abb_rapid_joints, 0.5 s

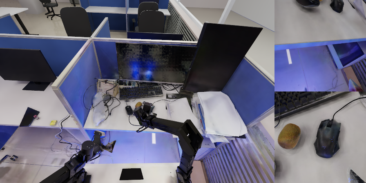R joints 42 102 63 -10 42 45, 400 -100 120, 79 -17 -58, -28 -95 -10, 87. L joints -35 28 1 2 3 -23, 200 148 85, 69 -57 -45, -41 -82 40, 88. Camera -120 -9 893, 69 -3 -72, -2 -100 3
T_ROB_R: MoveAbsJ [42.3,101.6,62.6,-9.8,41.8,44.8], vmax, fine, tool0;
T_ROB_R: g_MoveTo 87.3;
T_ROB_L: MoveAbsJ [-35.2,27.7,1.3,1.8,2.9,-23.3], vmax, fine, tool0;
T_ROB_L: g_MoveTo 87.8;

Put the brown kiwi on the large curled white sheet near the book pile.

T_ROB_R: MoveAbsJ [42.3,119.8,90.1,-30.5,41.2,54.4], vmax, fine, tool0;
